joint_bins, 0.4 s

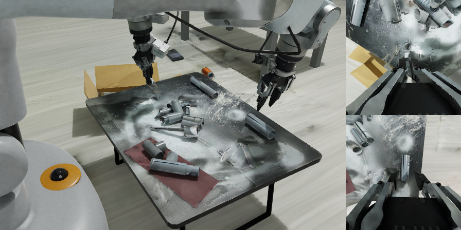R joints 26 72 -76 41 31 -17 -68, 653 -112 346, 1 26 -97, 100 -2 0, 40. L joints -60 -69 134 -97 -105 25 6, 476 230 320, 11 2 -99, -84 -53 -11, 10. Camera 28 -651 823, 44 72 -54, 85 -52 0

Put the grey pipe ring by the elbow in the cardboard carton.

128 128 128 128 128 128 128 114 125 140 146 129 126 113 127 0
